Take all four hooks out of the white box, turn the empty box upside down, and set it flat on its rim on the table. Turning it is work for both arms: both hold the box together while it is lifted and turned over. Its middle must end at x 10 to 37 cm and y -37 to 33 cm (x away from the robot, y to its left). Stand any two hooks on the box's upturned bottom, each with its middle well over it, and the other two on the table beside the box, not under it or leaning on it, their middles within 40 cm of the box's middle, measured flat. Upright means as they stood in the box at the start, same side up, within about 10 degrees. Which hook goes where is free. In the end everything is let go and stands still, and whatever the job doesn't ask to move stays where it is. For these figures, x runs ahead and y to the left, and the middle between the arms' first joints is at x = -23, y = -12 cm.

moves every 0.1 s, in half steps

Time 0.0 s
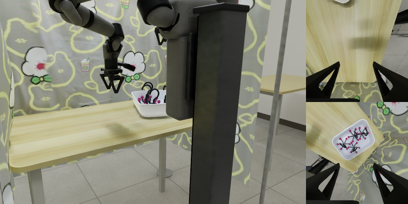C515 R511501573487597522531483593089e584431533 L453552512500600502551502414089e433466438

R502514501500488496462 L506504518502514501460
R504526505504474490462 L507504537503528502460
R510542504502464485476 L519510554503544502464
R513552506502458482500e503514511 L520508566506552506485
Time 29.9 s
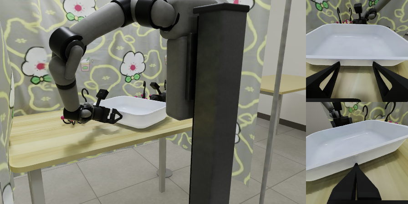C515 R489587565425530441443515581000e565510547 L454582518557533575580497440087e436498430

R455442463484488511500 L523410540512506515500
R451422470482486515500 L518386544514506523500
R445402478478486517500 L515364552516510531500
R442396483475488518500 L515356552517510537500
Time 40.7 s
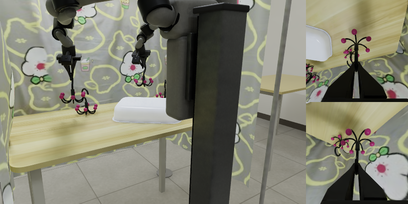C515 R484538619514589542405500531008e539455544 L403538526496599516402499480008e431465450

L504494498e503488499
L502498497
L499494502
L500494504
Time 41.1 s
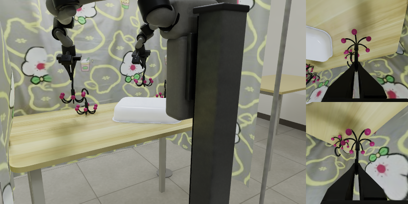C515 R484538619514590542405501531008e539455544 L404538526496599516402500480008e431464450

L501496503
hold
hold
hold
hold
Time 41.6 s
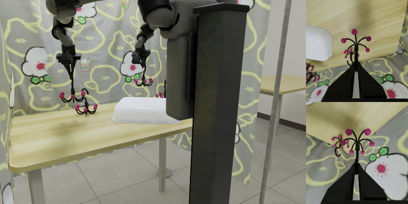C515 R484537619514590542405500531008e540454544 L403538526496599516402500480008e431464450

hold
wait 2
R516500470500484500492 L532498513501502498493
R531498439500470500492 L564498523501504498493
R552492415502460501492 L593496532500508504493
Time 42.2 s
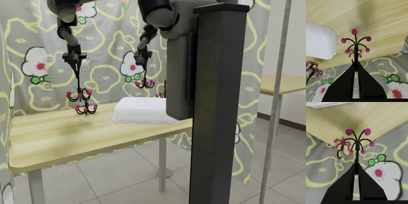C515 R487539608508591541401502515008e547448543 L412537529499599517402502481008e432463451

R560482410503454502492 L608496538500508504493
R564480403503450502492 L617492546501508503493
R561480401503448502492 L616488548501508503493
R560484396503446502492 L617488546501510503493
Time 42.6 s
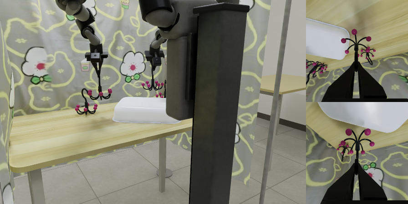C515 R500537587492591542402501480008e563433536 L436536537500599516401502485008e434459456

R558484395503446502492 L619490547502510504493
R554492397502448501492 L622492547502508504493
R551498402501450503492 L623494545501508503493
R537524429501464503492e556506492 L615502542501510503493
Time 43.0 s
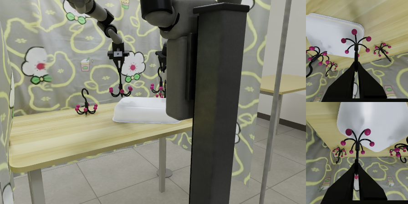C515 R511537566477590536415500447008e575426527 L460535546500599517401502490008e437457465

R525546456502480501492e540530522 L607510540501510503493
R512552481500492500492 L572534523501506503493
R508546491 L539552512
R498524499500498500518e514528523 L508552502
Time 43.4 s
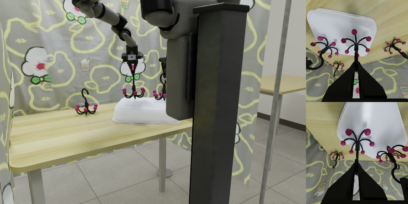C515 R513545562475590535419500442009e579430531 L473540551501598518400502493008e439460473

R497510501502500501518e526526518 L499548494
R503482499499502502540 L496524500498500503519
R509466494497500498528 L494510501498500503519
R500438500500498500516 L497482501501500503540
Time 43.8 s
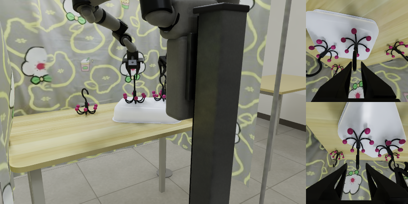C515 R514540562476590535419501441050e584431530 L474545551501599517400502493030e439462474

R495424504e547486466 L497458498501500503528
R500438500e547496473 L493436496500500504516
R503454502 L489430495
R508482498 L489436498
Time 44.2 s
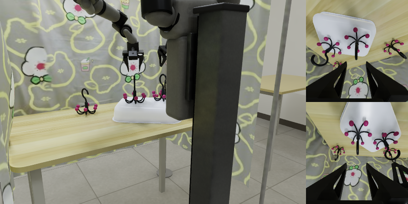C515 R513530563475590535419501441051e591429525 L474535550501599516400502493051e440456473

R498492499 L491448499
L490476496
R502504497e509508505 L489494495
R502504497e509508505 L489502495
